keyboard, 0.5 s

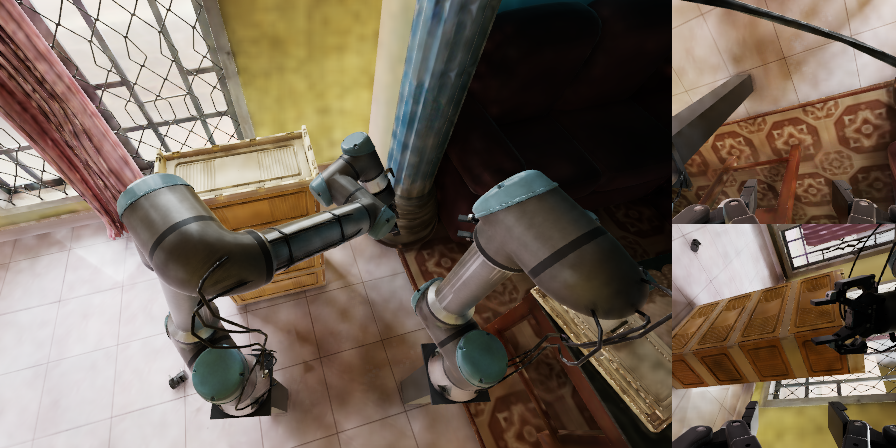R 377 844 527, -88 30 37, -21 -94 27, 60. L 180 836 526, 43 88 -20, 8 18 98, 64. Camera 1628, 0 84 54, 100 0 0

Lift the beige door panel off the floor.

R> d132 f51 s65 k7 e9 l21 x1 L> d23 f7 w2 i4 e3 l2
